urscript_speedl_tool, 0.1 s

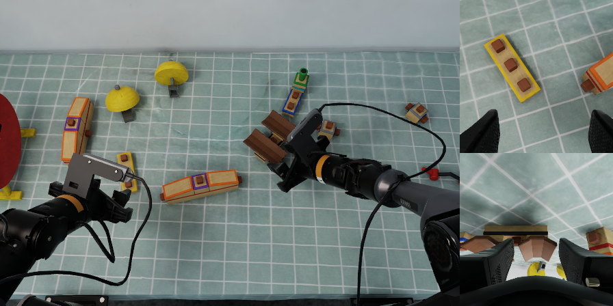R 110 803 340, -52 72 46, -66 0 -75, 53. L -220 702 233, 20 82 54, 94 0 -35, 54. Camera 852, 0 92 40, 100 0 0

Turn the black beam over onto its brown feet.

speedl(in_tool([-0.002, -0.001, 0.024, 0.00, 0.00, 0.00]), a=5) # right
rq_move(116) # right
speedl(in_tool([0.000, 0.000, 0.000, 0.00, 0.00, 0.00]), a=5) # left
rq_move(113) # left
